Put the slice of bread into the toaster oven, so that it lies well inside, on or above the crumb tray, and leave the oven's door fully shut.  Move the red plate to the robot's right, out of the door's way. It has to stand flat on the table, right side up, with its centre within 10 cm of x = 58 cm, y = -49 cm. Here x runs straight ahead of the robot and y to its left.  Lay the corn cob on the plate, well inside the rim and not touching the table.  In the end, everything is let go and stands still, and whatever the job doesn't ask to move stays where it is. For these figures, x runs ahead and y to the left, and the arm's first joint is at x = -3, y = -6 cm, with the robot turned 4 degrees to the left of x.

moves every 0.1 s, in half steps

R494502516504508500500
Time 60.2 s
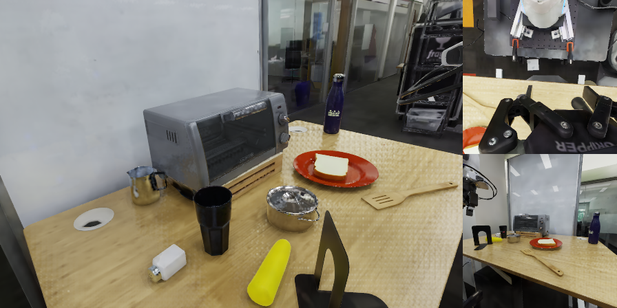C524 R592552324522597489432507427088e671452263

R486504534507516501500
R468510579518538501500
R455516619527558502500
R444518654532572499500
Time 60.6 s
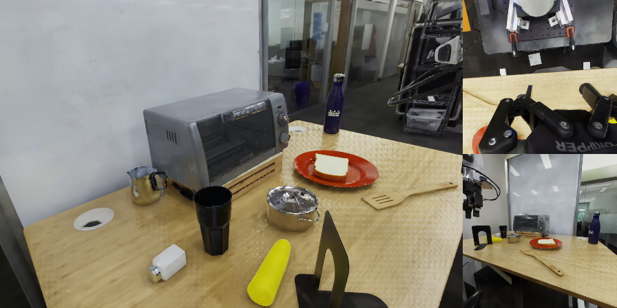C524 R589553333517598494419511442088e665451265

R438520670534578498500
R432522677534580498500
R426522677534582498500
R424522678534584498500
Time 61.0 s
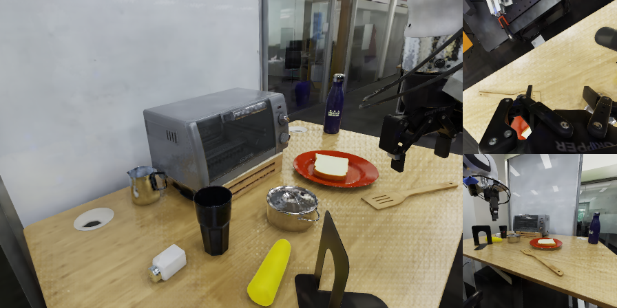C524 R581556357516599506403517482088e650446275

R421524677534584498500
R422524679535584500500
R420526680535584500500
R419526682536584502500
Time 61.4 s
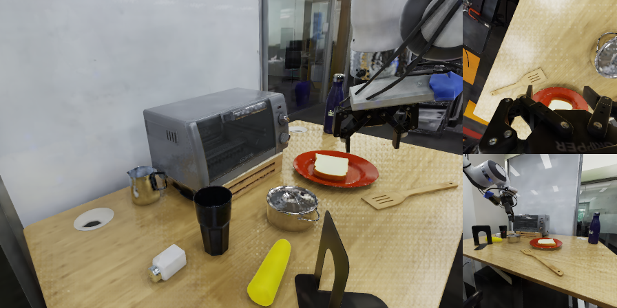C524 R572559381521596516405516527088e636447294

R417526683537584504500
R420526680537582504500
R425526676534582503500
R442520644526568500500
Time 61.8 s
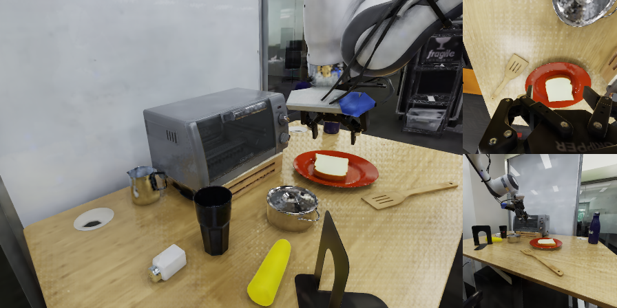C524 R562563405526594524423504564088e626453313

R456512615521552498500
R470504572514532496500
R482496540507518497500
R492490521505510496500
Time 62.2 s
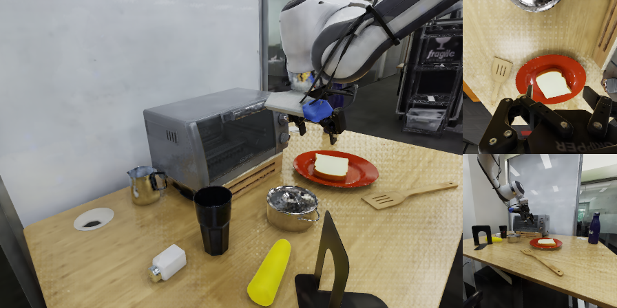C524 R557566415529592525434500575088e620459323

R499486513504506494500
R502486510502504495500
R504488509502504495500
R501492508
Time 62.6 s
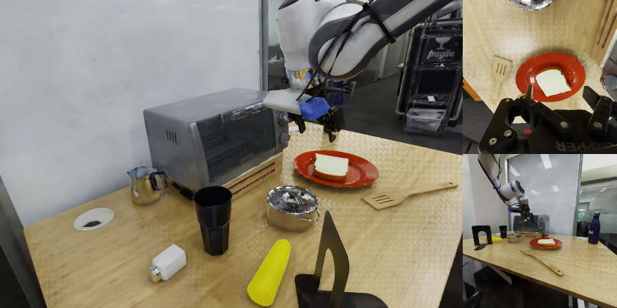C524 R557565416530592526436500577088e619460324

R501496506
hold
hold
hold
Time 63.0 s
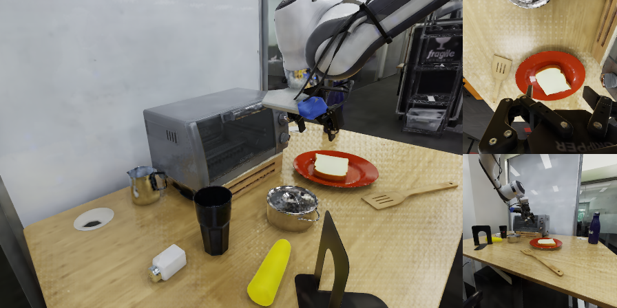C524 R557564417531591526436500577088e618460324

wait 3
R498512496495498504500
R497526493493498509500
R489566485481496521500
R480602478469494535500
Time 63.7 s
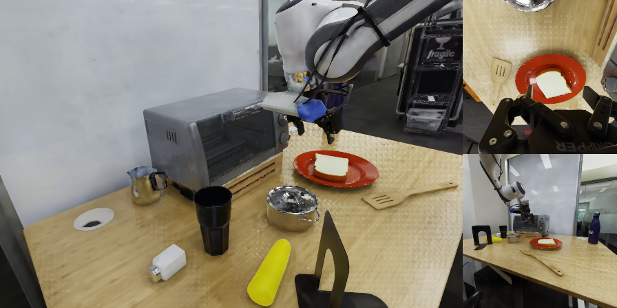C524 R556568416528593522436501577088e618462326

R478630475462492544500
R478640475460490550500
R481630476467492545500
R480616478475494537500
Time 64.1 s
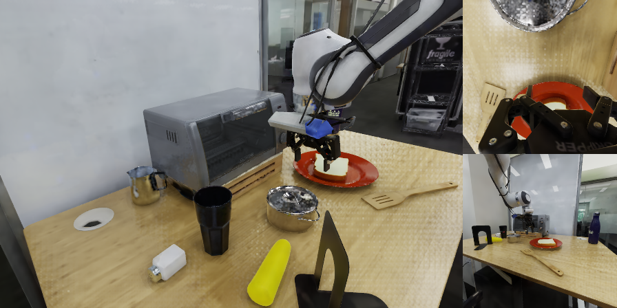C524 R554589414510599505433503574088e619466333

R481594482485496526500
R482578484491496519500
R484554487496498515500
R486536488497500512500
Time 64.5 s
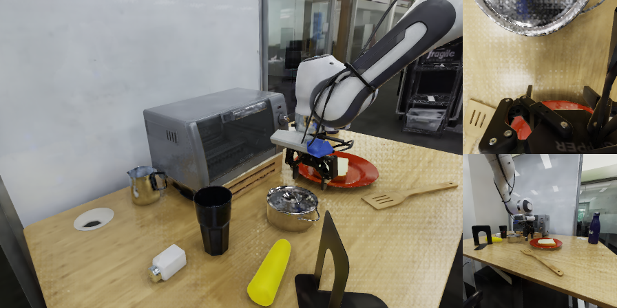C524 R553601412505600501432503573088e619471339

R495516498498500512500
R502504504498500510500
R516498517499500509500
R528496529499500509500
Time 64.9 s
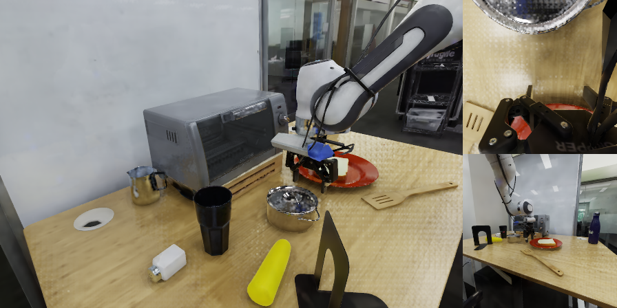C524 R554603413504600500432503573088e619472340

R545496544499500509500
R555496557499500509500
R563496566499500509500
R568498573499500509500
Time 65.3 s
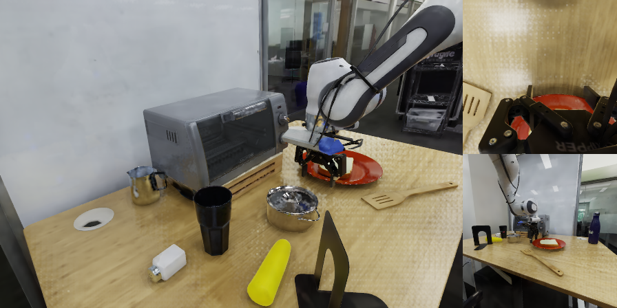C524 R563603421504600501432502573088e622473342

R572500576498500510500
R572500576498500510500
R572500576498500510500
R571500574497500508500
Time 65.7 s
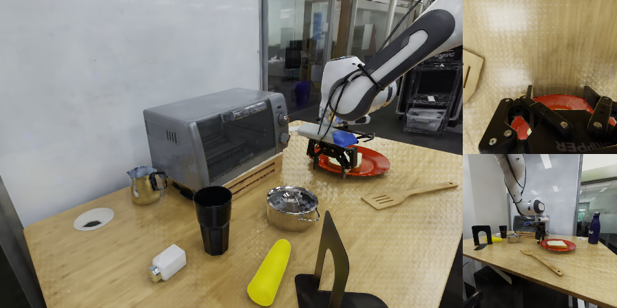C524 R575603432503600501432501573088e626474345

R571500574497500508500
R569500575496500506500
R569498575496500506500
R570498577497500508500
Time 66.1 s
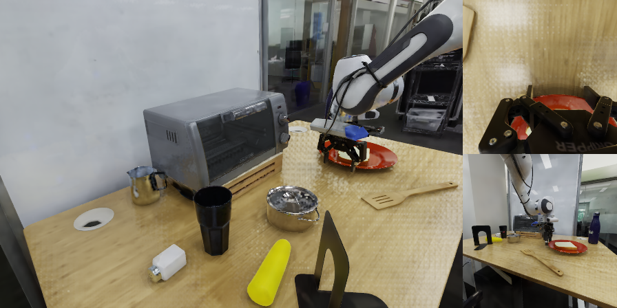C524 R587603443503600501432502573088e630478349

R569500575497500508500
R569500575497500508500
R555500561499500507500
R539500551499500507500
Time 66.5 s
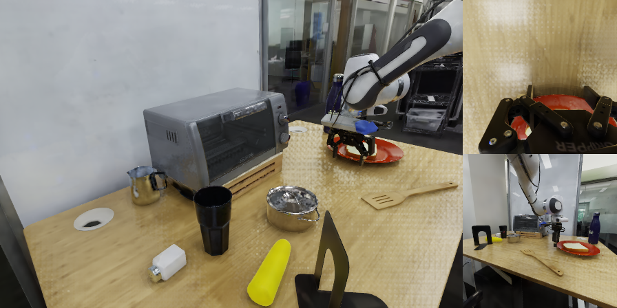C524 R598603453503600501432501573088e633482352

R514482527499500507500
R495462509497500508500
R475420487499500507460
R459384470499498507460
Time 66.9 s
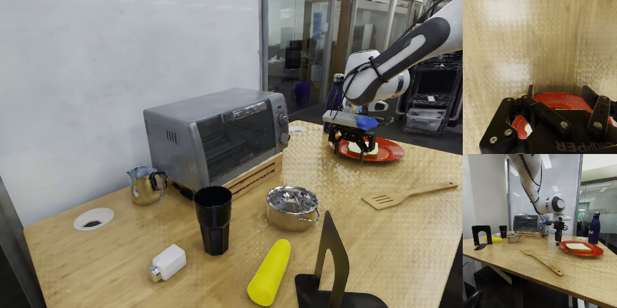C524 R598599455503600501432501573080e633481352

R436354442503498507460
R420338419505496507469
R413338398505498507479
R413344383505498507488
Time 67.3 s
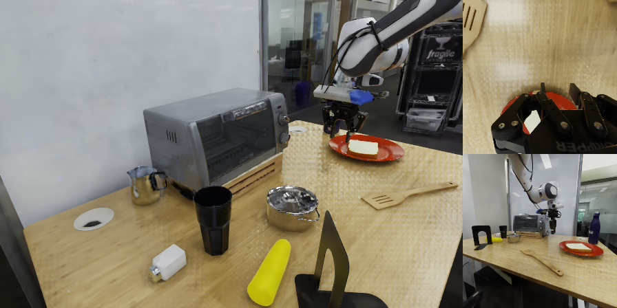C524 R585577449501600505430497571046e631471343

R416350379507500506500
R420356380507500506500
R424358383507500506500
R424360384507500506500
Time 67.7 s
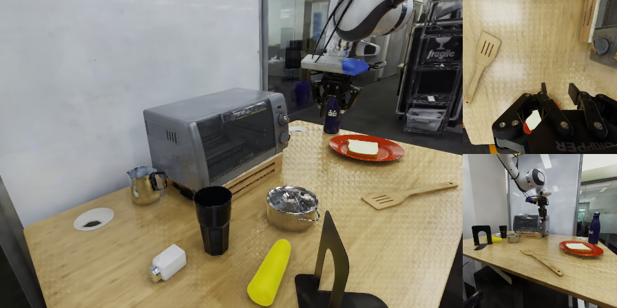C524 R570555436500600510428493569045e629460329

R418372389505500507500
R409382393506498508500
R393406402502498510500
R381424410500498511500
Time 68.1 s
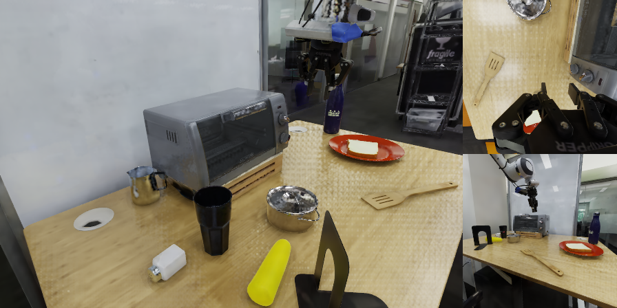C524 R554537422498599514426489567045e628455319

R362446422497500512500
R344462436495500513500
R333474445492498512500
R326484455490498513500
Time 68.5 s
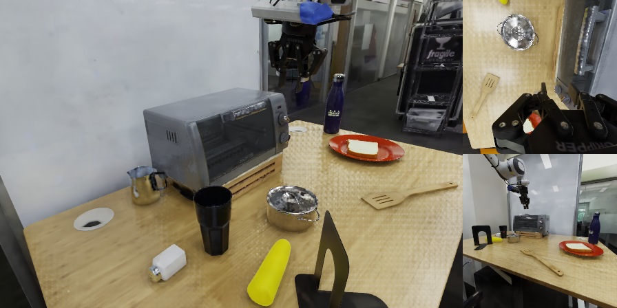C524 R531530410493599514426486565045e623456318

R356492473491500510500
R388496487493500509500
R434498504496502506500
R468496512
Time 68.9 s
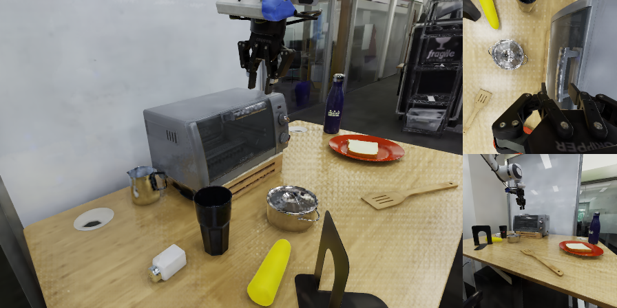C524 R515530406489599511426485565045e616461323

R488494512
R495492509
R496492506
R497494503
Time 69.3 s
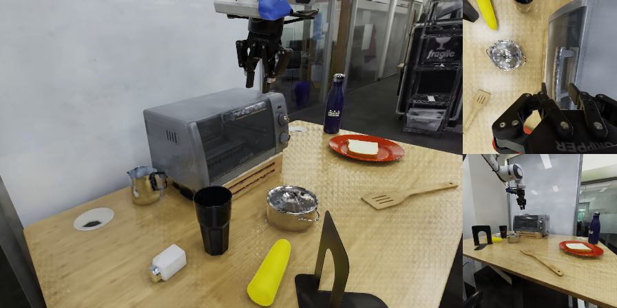C524 R514529407489599511426485566045e615462324

R497496503
hold
hold
hold
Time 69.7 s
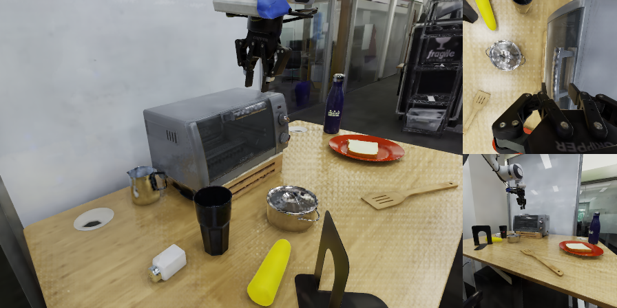C524 R514529407488599511427484566045e615462324

hold
hold
hold
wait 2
R497512499500500500495
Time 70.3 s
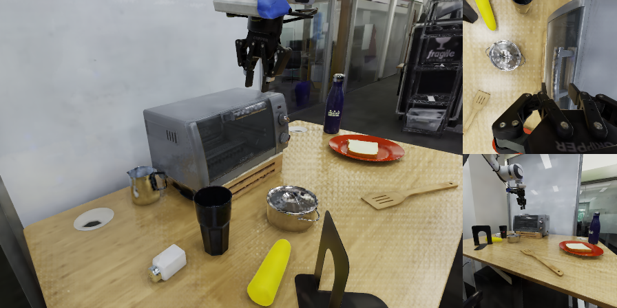C524 R514529408488599510427484566044e615463325

R494526501500500500495
R489548505
R483566507500504500500
R482572508
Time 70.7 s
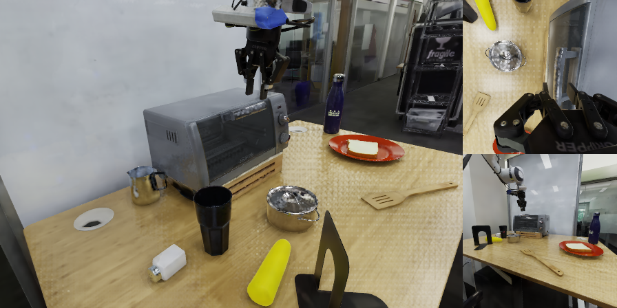C524 R513535408490599509427486567040e614464326

R480572509
R485556506
R489540505505500502500
R497524499506500504487
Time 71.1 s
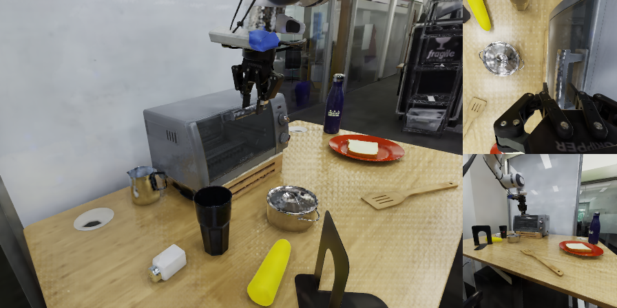C524 R511543409490599508427487567038e612467329

R505512491507500506487
R519512479509500507490
R537514465509500507500
R559518451510502509500
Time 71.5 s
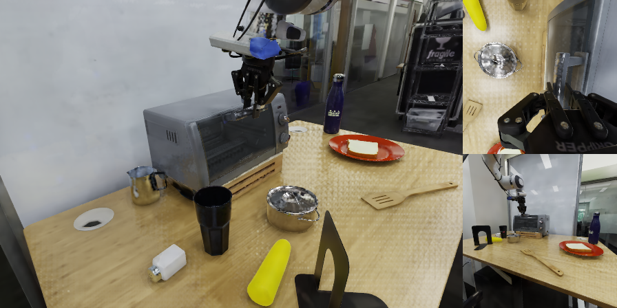C524 R511545408487599511427483566027e613465327

R575522437511502511500
R585530429511502511500
R591538422510504513500
R592546421510504513500
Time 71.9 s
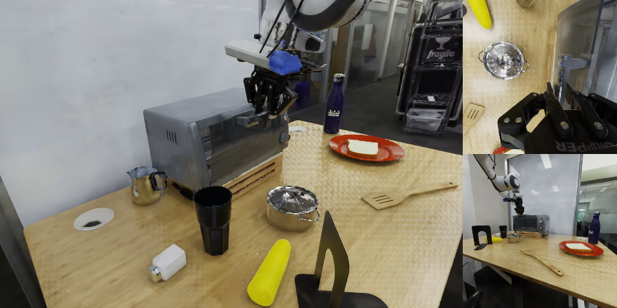C524 R518550401483597516428477565027e620457319

R592552426511504515500
R588556432511504515500
R586558437511504515500
R579562445511502515500
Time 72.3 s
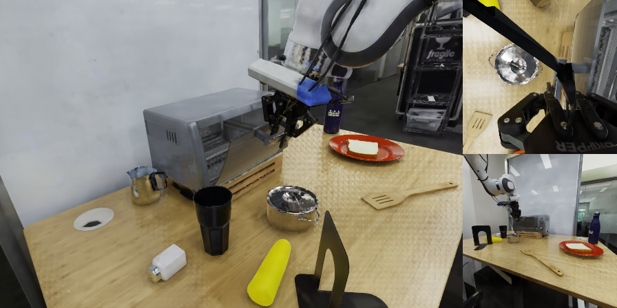C524 R526559392478596520429471564027e625452311

R573562451511504515500
R569558457510504513500
R565562459507504510500
R560560463506504508500
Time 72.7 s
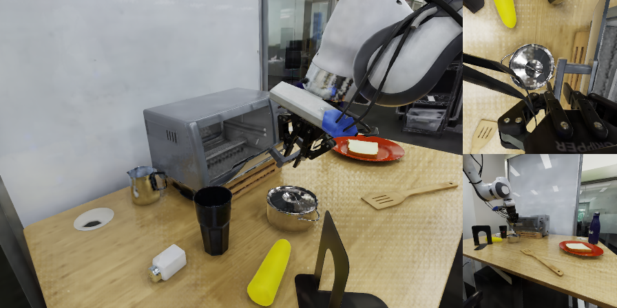C524 R533569386475594523430466562027e627451308

R556554467505504507500
R546550476505504507500
R542548480505504507500
R538538482505504507500
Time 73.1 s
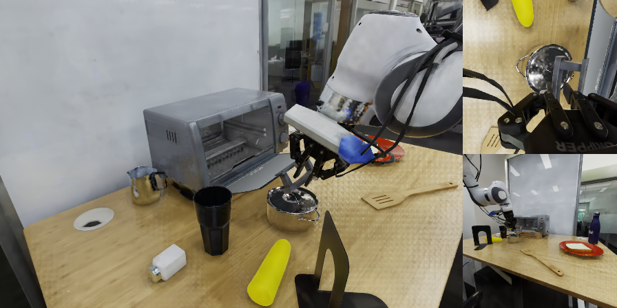C524 R539578381475594523430466563027e627451308

R538530482505504507500
R539504479505504507500
R542480476505504507500
R547440478504504505500
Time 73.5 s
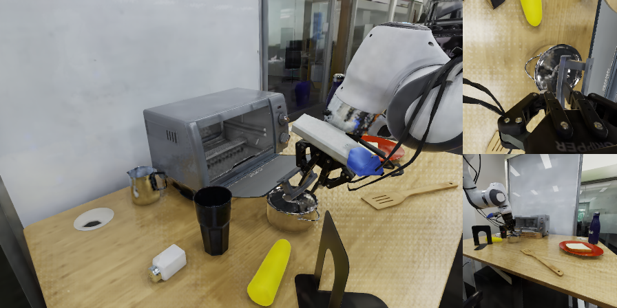C524 R541580379474594523431465563027e628450307

R553406477504506505500
R573402508501518506523
R596412535497528508523
R621446574492542512520
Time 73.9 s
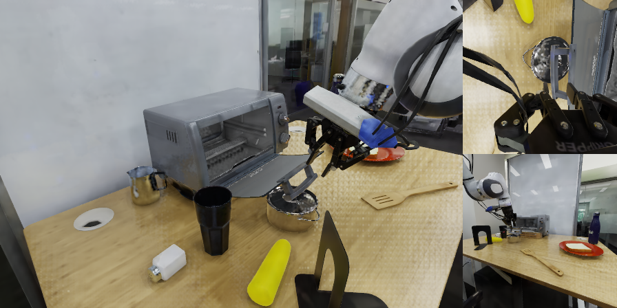C524 R547568382472593525438463569043e633447298

R641476605487554514511
R649498623483560516500
R646508633481562517500
R635508638482562519500
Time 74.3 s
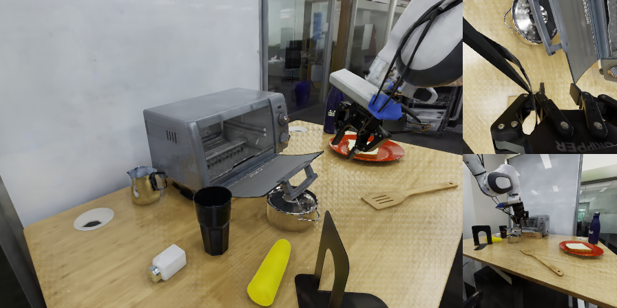C524 R568566400474593526464466587050e637447300

R624508643483564520500
R620510644483564520500
R619510645481566521500
R618510648481566521500
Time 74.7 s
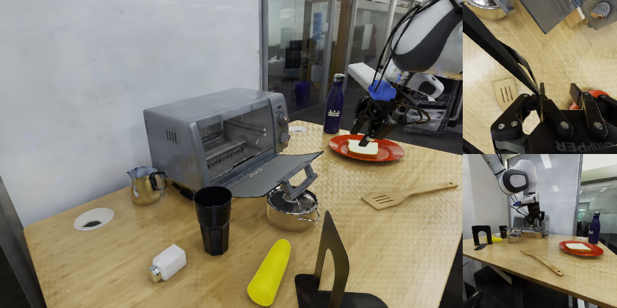C524 R587567421474593526496472596050e637449309

R618510649481568521500
R619510651481568521500
R619510651481568521500
R618510654481568521500
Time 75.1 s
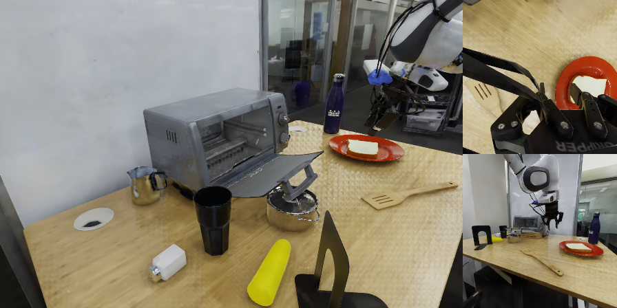C524 R605568442475593526529482594050e638454322

R619510656481568521500
R617510657483568522500
R614510656483566522500
R593510630486554519500
